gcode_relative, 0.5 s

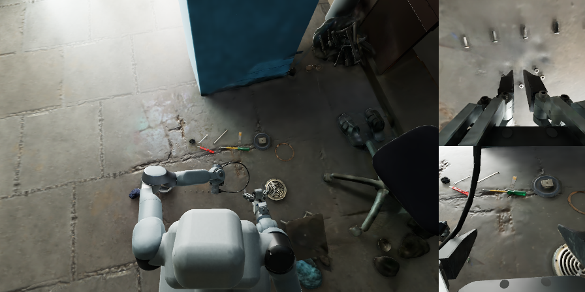R 296 -216 228, 80 11 -59, 14 -99 2, 101. L 331 -2 33, 0 0 -100, 11 99 0, 13. Camera 77 -24 1554, 33 0 -94, 0 -100 0

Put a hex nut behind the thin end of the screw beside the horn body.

T2 G91 G1 X13.6 Y20.6 Z-4.2 A0.1 B0.1 C-2.3 S13.8
